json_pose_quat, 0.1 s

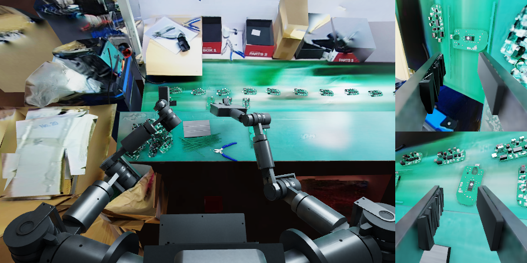R 721 -85 95, 67 36 -65, 16 -92 -35, 30. L 720 186 125, 56 0 -83, -83 0 -56, 30. Camera 16 39 1266, 42 -1 -91, -2 -100 0
{"right": {"position": [0.721, -0.085, 0.095], "rotation": [0.195, -0.909, -0.011, -0.369], "gripper": 0.030}, "left": {"position": [0.720, 0.186, 0.125], "rotation": [0.210, -0.675, 0.677, -0.206], "gripper": 0.030}}

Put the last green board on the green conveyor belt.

{"done": true}
